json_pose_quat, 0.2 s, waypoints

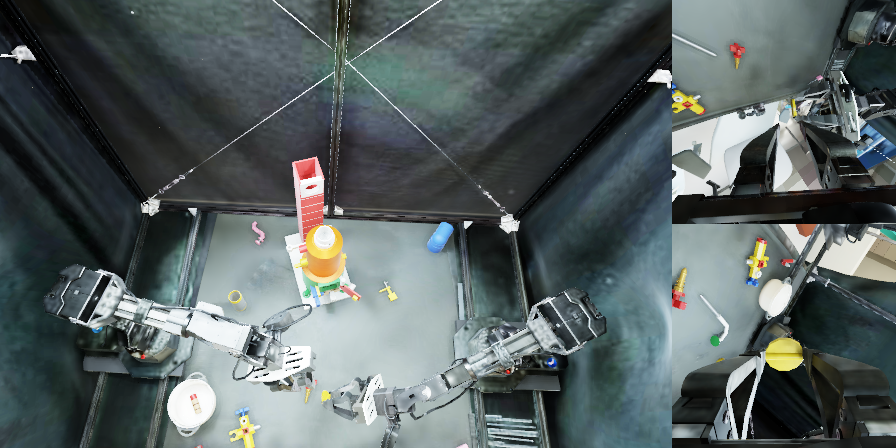R -148 -18 226, -10 89 -44, -50 34 80, 32. L -128 40 272, -24 -54 -81, 16 -84 51, 28. Camera -207 7 1226, 44 -2 -90, 4 -100 4
{"right": {"position": [-0.148, -0.018, 0.226], "rotation": [0.095, -0.247, 0.813, 0.519], "gripper": 0.032}, "left": {"position": [-0.128, 0.040, 0.272], "rotation": [0.275, 0.950, 0.046, -0.137], "gripper": 0.028}}

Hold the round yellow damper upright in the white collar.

{"right": {"position": [-0.150, -0.016, 0.235], "rotation": [0.092, -0.242, 0.809, 0.529], "gripper": 0.000}, "left": {"position": [-0.130, 0.029, 0.275], "rotation": [0.271, 0.948, 0.064, -0.151], "gripper": 0.027}}
